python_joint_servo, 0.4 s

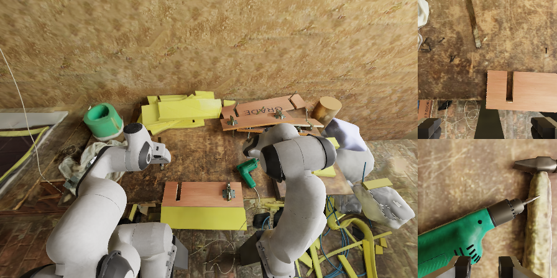R joints 33 19 -32 -140 24 155 25, 478 -320 99, 0 0 -100, 1 -100 0, 24. L joints 1 -39 -1 -158 0 119 45, 332 308 328, 2 1 -100, 0 -100 -1, 78. Camera -117 35 1091, 62 -2 -79, -4 -100 -1
right.servo_j([0.583, 0.333, -0.557, -2.448, 0.420, 2.700, 0.438])
right.gripper.move(0.024)
left.servo_j([0.018, -0.686, -0.015, -2.751, 0.004, 2.082, 0.791])
left.gripper.move(0.078)

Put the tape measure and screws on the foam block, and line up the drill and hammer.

right.servo_j([0.708, 0.282, -0.563, -2.499, 0.368, 2.714, 0.589])
